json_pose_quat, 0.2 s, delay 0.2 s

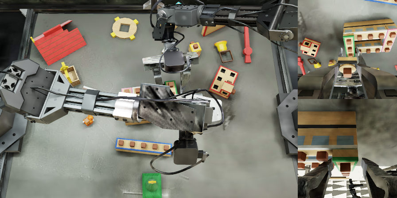R 73 -54 77, -69 -10 -71, 14 -99 1, 45. L -5 -62 192, 45 1 -89, -3 100 0, 30. Camera -267 12 839, 38 0 -92, 1 -100 0
{"right": {"position": [0.073, -0.054, 0.077], "rotation": [0.030, 0.923, 0.062, -0.377], "gripper": 0.045}, "left": {"position": [-0.005, -0.062, 0.192], "rotation": [0.231, -0.015, 0.973, 0.001], "gripper": 0.030}}

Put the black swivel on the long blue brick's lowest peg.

{"right": {"position": [0.086, -0.047, 0.089], "rotation": [0.025, 0.923, 0.062, -0.380], "gripper": 0.047}, "left": {"position": [-0.027, -0.054, 0.186], "rotation": [0.213, 0.103, 0.972, -0.014], "gripper": 0.000}}
